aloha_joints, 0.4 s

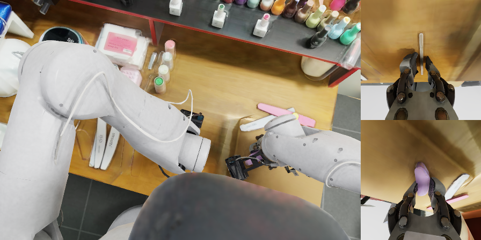R joints 23 -65 -49 -102 -42 -39 31, 361 -144 16, 0 0 -100, 78 63 0, 27. L joints 153 86 -128 -111 -101 35 10, 284 64 12, 6 0 -100, 2 -100 0, 18. Camera 169 43 931, 23 8 -97, 31 -95 0
[2.672, 1.501, -2.238, -1.937, -1.769, 0.607, 0.170, 0.15, 0.410, -1.136, -0.852, -1.778, -0.734, -0.683, 0.537, 0.23]

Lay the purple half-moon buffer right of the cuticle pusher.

[2.619, 1.479, -2.256, -1.976, -1.785, 0.626, 0.155, 0.28, 0.449, -1.124, -0.847, -1.804, -0.707, -0.701, 0.548, 0.00]
